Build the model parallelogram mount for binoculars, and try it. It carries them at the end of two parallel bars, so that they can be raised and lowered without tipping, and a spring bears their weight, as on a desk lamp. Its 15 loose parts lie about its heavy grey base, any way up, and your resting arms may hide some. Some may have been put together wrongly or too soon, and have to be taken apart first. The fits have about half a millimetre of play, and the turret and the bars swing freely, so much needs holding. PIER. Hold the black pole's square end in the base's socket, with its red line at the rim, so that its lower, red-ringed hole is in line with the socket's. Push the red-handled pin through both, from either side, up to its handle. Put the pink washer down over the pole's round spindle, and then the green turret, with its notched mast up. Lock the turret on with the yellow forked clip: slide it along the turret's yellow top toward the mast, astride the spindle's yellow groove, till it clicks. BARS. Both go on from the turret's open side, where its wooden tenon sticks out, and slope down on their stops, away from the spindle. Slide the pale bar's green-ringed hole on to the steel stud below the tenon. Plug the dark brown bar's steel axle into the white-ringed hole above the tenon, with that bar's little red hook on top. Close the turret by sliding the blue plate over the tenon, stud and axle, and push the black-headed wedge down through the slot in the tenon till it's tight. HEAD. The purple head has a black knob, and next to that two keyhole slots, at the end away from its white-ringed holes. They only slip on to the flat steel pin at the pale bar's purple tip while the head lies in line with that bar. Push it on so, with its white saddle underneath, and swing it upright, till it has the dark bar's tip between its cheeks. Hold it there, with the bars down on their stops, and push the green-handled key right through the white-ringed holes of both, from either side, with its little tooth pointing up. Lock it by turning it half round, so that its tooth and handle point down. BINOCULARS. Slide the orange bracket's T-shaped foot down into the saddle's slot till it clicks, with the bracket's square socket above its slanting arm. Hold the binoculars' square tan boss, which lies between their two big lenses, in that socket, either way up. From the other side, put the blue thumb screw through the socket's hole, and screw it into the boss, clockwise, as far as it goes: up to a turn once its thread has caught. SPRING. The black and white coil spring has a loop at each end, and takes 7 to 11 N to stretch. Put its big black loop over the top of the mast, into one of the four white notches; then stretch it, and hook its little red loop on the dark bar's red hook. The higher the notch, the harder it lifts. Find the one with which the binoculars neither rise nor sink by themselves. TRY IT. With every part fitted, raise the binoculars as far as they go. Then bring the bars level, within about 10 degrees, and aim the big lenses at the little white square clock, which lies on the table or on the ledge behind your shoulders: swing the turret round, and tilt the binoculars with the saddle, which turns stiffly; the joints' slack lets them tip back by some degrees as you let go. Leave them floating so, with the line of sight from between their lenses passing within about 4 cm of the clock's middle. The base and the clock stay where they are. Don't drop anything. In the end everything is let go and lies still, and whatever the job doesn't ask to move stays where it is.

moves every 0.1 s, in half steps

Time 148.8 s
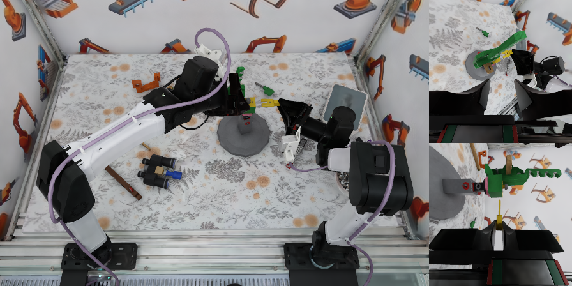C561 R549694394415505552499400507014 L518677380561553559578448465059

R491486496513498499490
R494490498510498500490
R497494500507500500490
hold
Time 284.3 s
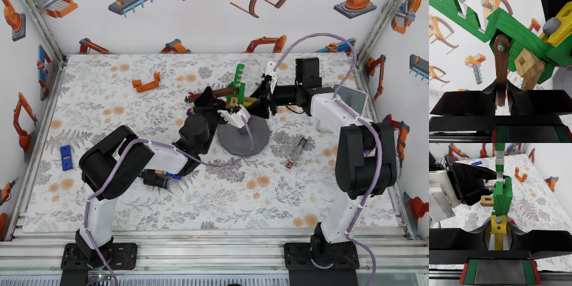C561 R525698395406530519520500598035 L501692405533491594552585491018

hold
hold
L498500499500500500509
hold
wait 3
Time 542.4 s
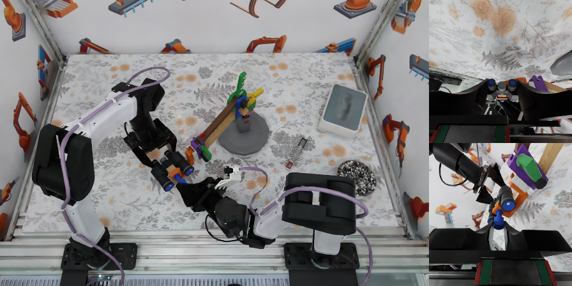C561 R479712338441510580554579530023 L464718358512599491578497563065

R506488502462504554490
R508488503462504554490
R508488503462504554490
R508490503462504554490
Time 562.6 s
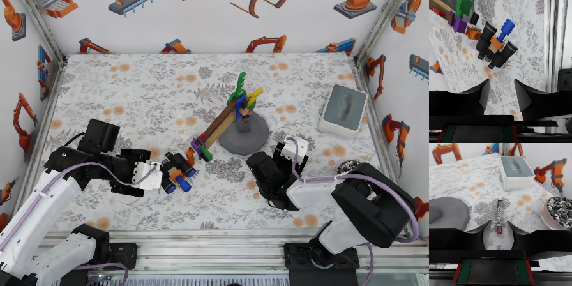C561 R564723366554523581584496446040 L454704340557579524484539409060

L525500520556548493500
L528500519559548492500
L528500519559548492500
L530500521558546494500
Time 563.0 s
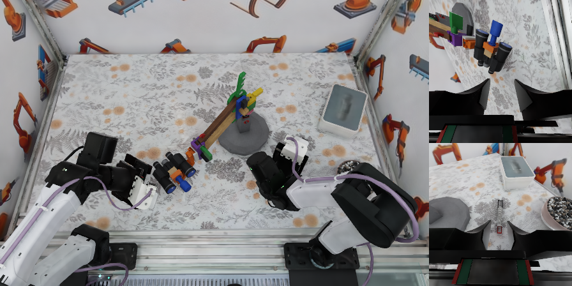C561 R564723366554523581584496446040 L455708340561575526467554423060

L528496522555542495500
L528492522549536493500
L527488521545532492500
L527488521543528491500
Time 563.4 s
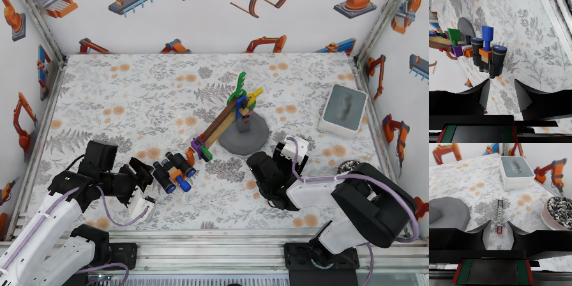C561 R564723366554523581584496446040 L457711340564572527455563437060

L525490520542526493500
L525492517540526491500
L522486518536522491500
L522480518528516491500
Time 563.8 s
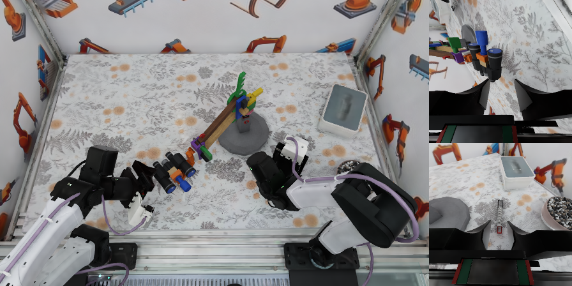C561 R564723366554523581584496446040 L458714340566570528450569447060

L519474518524512490500
L517476517521508490500
L515478513520508489500
L515478513519508491500
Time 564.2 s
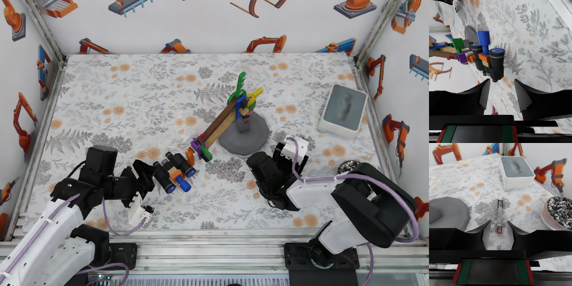C561 R564723366554523581584496446040 L459713341568567530450572451060

L512482511516506491500
L509486509511504495500
L505492506505502496500
L502496504
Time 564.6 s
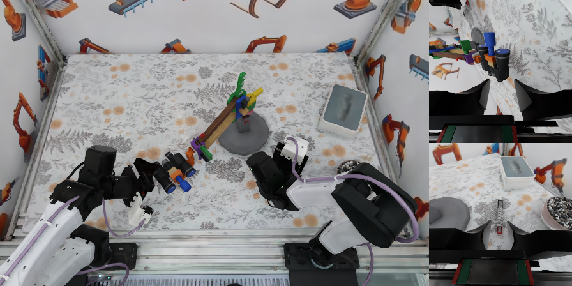C561 R564723366554523581584496446040 L460710342571564531451576457060

hold
hold
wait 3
R497502505500498503500 L500502503500498500500
R496500509504498505500 L501500508503496500500
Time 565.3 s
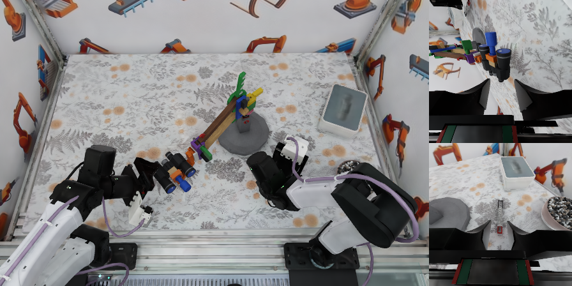C561 R564723366554523581584497446040 L460710343571563532452576457060

R498504510 L504502508
R500510507 L505504506
R502518504 L504508505
R504526501496496495500 L504508505500494500500
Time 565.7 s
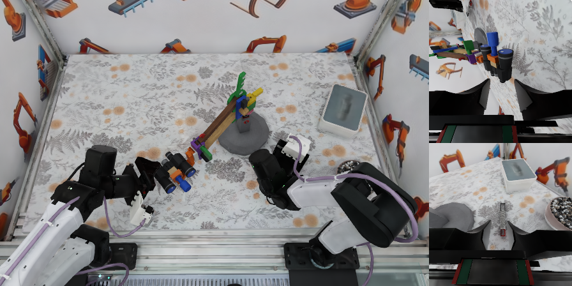C561 R564721368553521582584503445040 L461710343572561533452578459060

R506530499495496494500 L503510507500492500500
R504530501493496495500 L503510507500492500500
R505524503495498497500 L501508508500492503500
R505524503495498497500 L500508510500492503500
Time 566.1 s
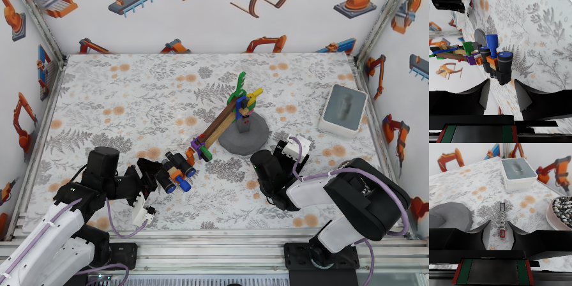C561 R564723369554521582583502445040 L463711343573560533453578459060

R504526501493496495500 L500508510500492503500
R506528499493496495500 L499510509500490503500
R506528499493496495500 L499510509500492503500
R504528501493496495500 L499508509500492503500
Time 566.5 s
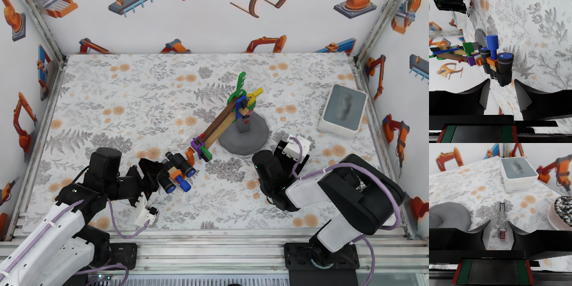C561 R565725370554520582583502445040 L463712344573560534454579460060

R504528501493496495500 L500508510500490503500
R504526501493496495500 L500510510500492503500
R504528501493496495500 L500510510500490503500
R504526501495496497500 L498510510500490503500
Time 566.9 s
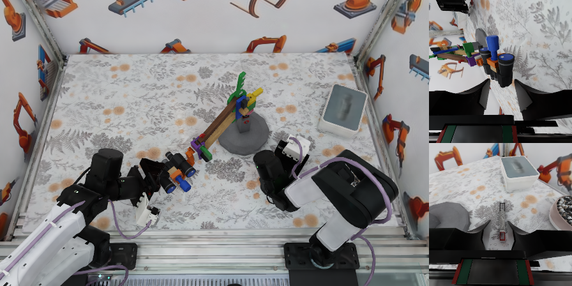C561 R566726371554520582583502445040 L464712344573559535454580461060

R506528499495496497500 L500510510499490502500
R506526499495496497500 L500510510499490502500
R507530497492498494500 L500510510499492502500
R508534496490498493500 L500512510500492503500
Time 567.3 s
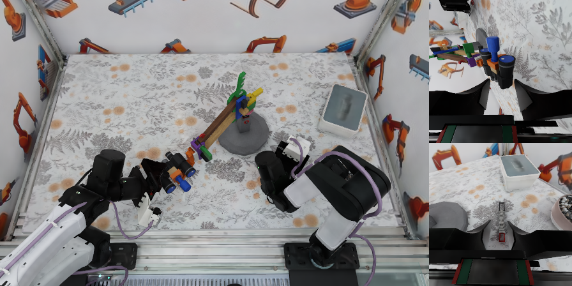C561 R567728371554520582583501444040 L465713344573559536455580461060

R507530493490498493500 L498512510500492503500
R505526496492496497500 L499510509500492503500
R502520497496496499500 L499510512499490502500
R501524496494496498500 L500510510499492502500
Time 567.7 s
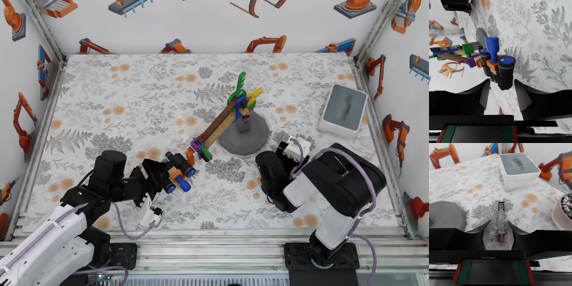C561 R567729372555520581583502444040 L466714345573558536455581461060

R502528494493496495500 L500512510499492502500
R502528494493496495500 L500510510500490503500
R502528494493496495500 L500510510500490503500
R501528491491496496500 L500512507498492503500
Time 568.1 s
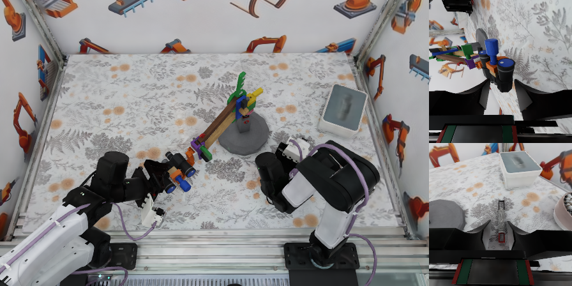C561 R567731372554520582583501444040 L467714345573558537456581461060

R502530490489496495500 L498516506498492503500
R505528489489496495500 L498514506498492503500
R505528489489496495500 L497510505498492503500
R504524491491496496500 L497506508498492503500
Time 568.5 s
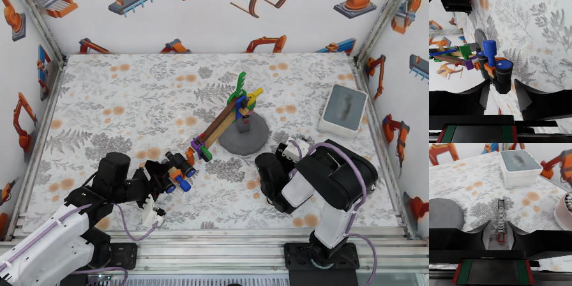C561 R567732372554520581583500444040 L467716345573558536455580460060

R504522491492496494500 L495504507498492503500
R504522491492498494500 L495504507499494504500
R504522491492498494500 L494502508500494503500
R503516492492498497500 L497502508500494503500
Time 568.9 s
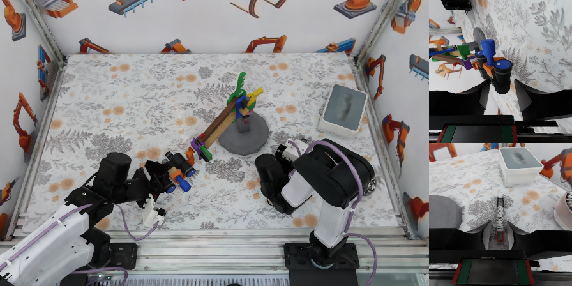C561 R568734371554521581583498445040 L467716345572559537455580459060

R501510496 L498500506
R500506497 L499500504
R501506496 L498498503
R502504497
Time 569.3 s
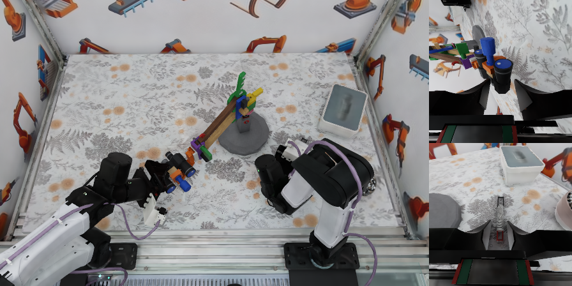C561 R567734371554522582584498446040 L466717346570560538455579459060

R502504497
R502504497
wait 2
R502504497
R502504497
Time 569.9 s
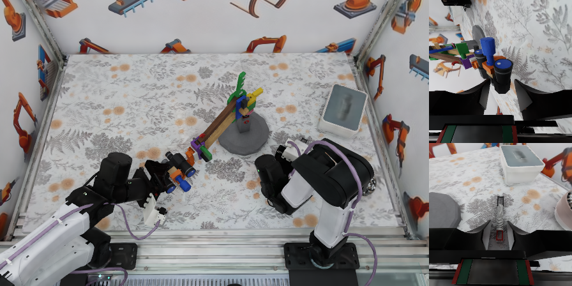C561 R567734371554522581584497446040 L466717346570560538455579459060

R502504497500500500460 L503498500500502500460
R502504497500500500460 L501498498500502500460
R502504497498500499480 L503498500500502500460
R501504498498500499486 L501500498500502500462
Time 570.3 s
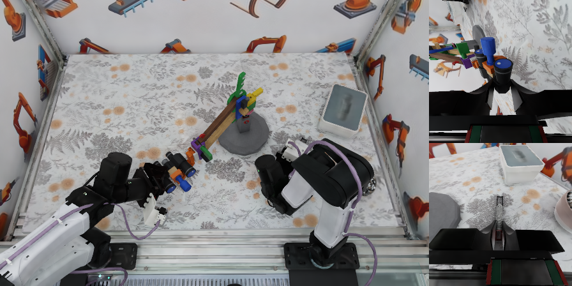C561 R568735371554522581584498445015 L466716346570560538455579459038

R501504498498500499486 L501500498500502500462
R501504498498500499486 L501500498500502500462
R501504498
R501504498
R501504498
R501504498
hold
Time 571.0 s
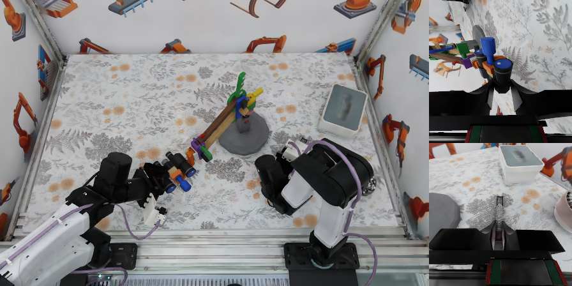C561 R568735371554522581584498445015 L466716346570560538455579459038

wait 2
R502500497495498497490
R505498493492498494490
R505492493493498495490
R503486495493498495490
R503480495495498497490 L499484494501500498490
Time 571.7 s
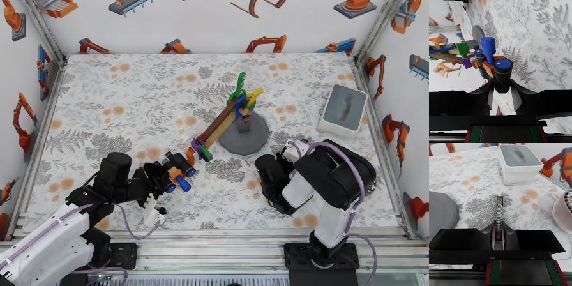C561 R568734370554523581584495445015 L466716346570560538455579459038

R501474498 L496468492502500497490
R497466505503500502490 L496448485505498496490
R493458510509500504490 L494430481508494496490
R488428514510498507490 L498426479508490496490
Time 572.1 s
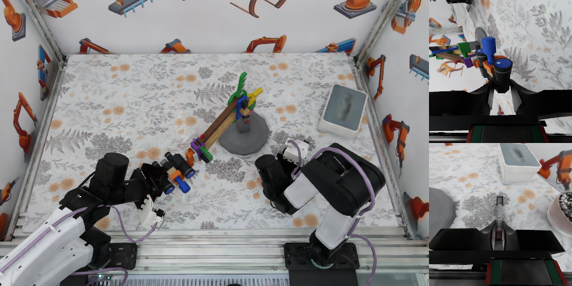C561 R569734368554525580584490446015 L466713343571559538455580460037

R483400517511496508490 L499426480506486495490
R481380521513496509490 L503430482507486493490
R477376523510494507490 L507430483506484492490
R479382517503492502490 L511430481506484492490
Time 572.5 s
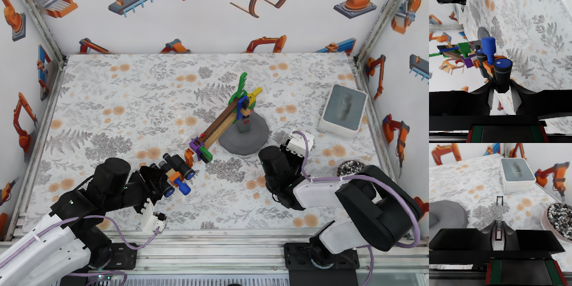C561 R568720370551525582585495448015 L467706338568560541456579457037

R479386512500492503490 L513428482505482489490
R479382510500492503490 L515428481505480489490
R477380508500490503490 L518428478506478487490
R478380507502490501490 L519428479505478486490
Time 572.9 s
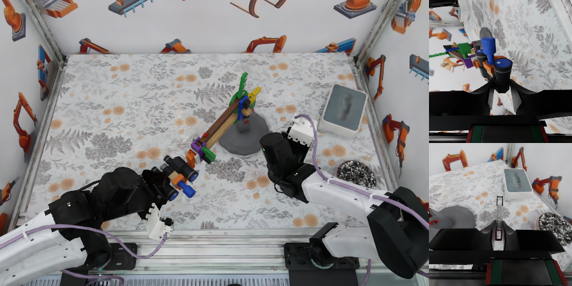C561 R566709371549527583587494450015 L469701334566561545457579455037

R477378506503490502490 L523432482505476486490
R472374505503488502490 L526436484502474487490
R472372505504488505490 L527440482502474487490
R471368504505488506490 L528438485503472485490
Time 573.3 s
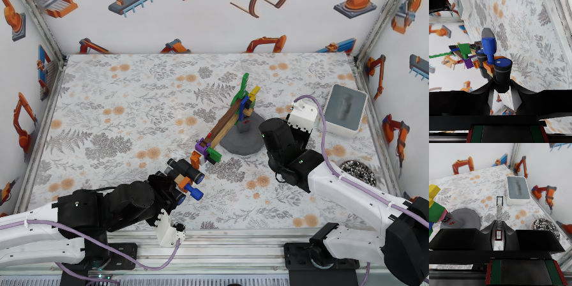C561 R562694372545531584589492455015 L474695328561562549460578452037

R470368501505488506490 L528438485504472483490
R470370498507488507490 L529440486504470483490
R468370497507488507490 L531438487504470483490
R467374499504488508490 L534438487504470483490
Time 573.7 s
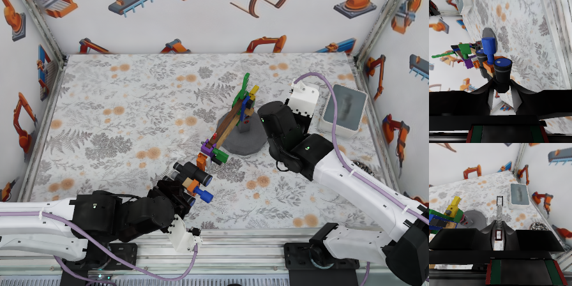C561 R558681372541532585591492459015 L479692325557563553462577449037

R464380499504488508490 L532440488504470483490
R460386499503486507490 L534442490505470482490
R456390496503486507490 L536442491507470483490
R455388495503486509490 L535442492507470483490
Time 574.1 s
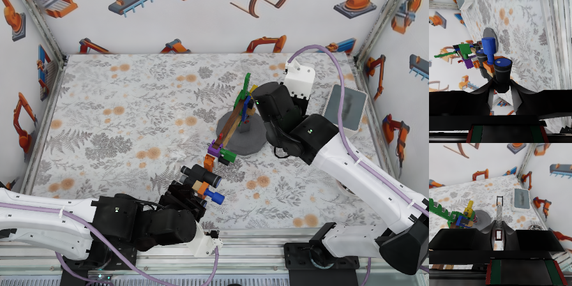C561 R551666374534536587594490467015 L487689320551564557467576444037

R449392496503486509490 L536442494509470484490
R445396495504484512490 L535442495510470482490
R443402494504484512490 L536442498511470484490
R434412493502484514490 L536442498513470485490
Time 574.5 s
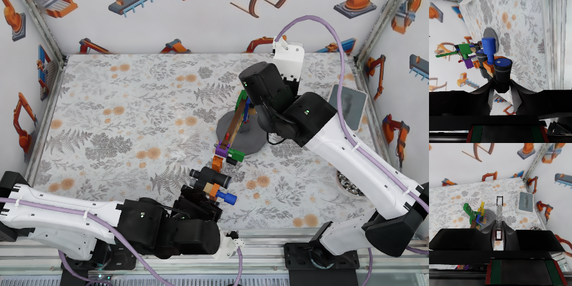C561 R541655375527540588596490475015 L494686317545566561472575440037

R427420493502484514490 L536442501513470485490
R424428493501484513490 L535442502516470484490
R427442493501486513490 L539442503518468485490
R434450493502488514490 L539442503518468485490
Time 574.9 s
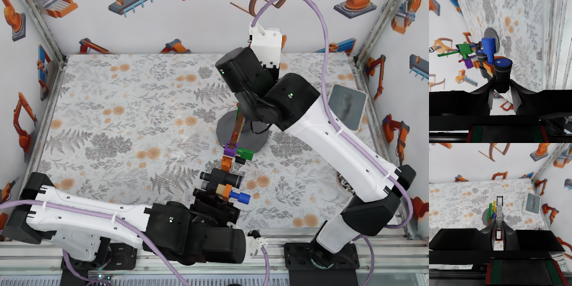C561 R528650376519544588598490484015 L502683315539566564478574436037

R448456491504490515490 L534444507519470487490
R470458491507494515490 L525446510519472487490
R487454491510498514490 L521446512520474489490
R496452492511500515490 L517446514522476489490
